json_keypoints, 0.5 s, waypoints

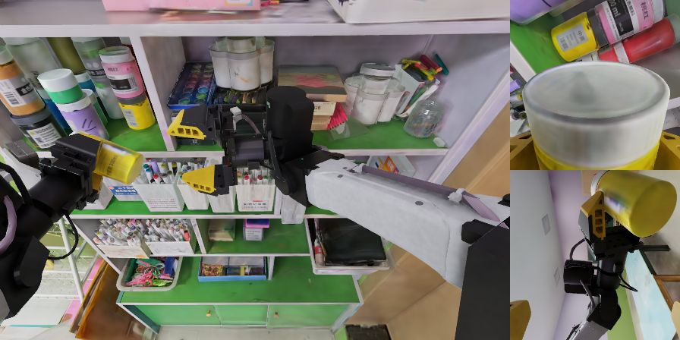R 367 129 371, -10 99 0, 0 0 -100, 94. L 404 310 336, 99 -11 -6, 2 -40 92, 65. Camera 72 8 617, 73 0 -69, 0 -100 -1
{"right": {"points": [379.4, 10.0, 370.9, 367.3, 129.4, 427.9, 366.7, 129.3, 313.9]}, "left": {"points": [285.3, 322.5, 344.2, 405.1, 292.7, 375.4, 403.7, 326.9, 297.6]}}

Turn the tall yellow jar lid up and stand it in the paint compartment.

{"right": {"points": [382.5, 7.2, 361.0, 373.5, 127.3, 417.0, 371.0, 126.2, 303.1]}, "left": {"points": [318.0, 322.2, 358.2, 437.7, 294.9, 383.4, 438.0, 339.4, 326.4]}}
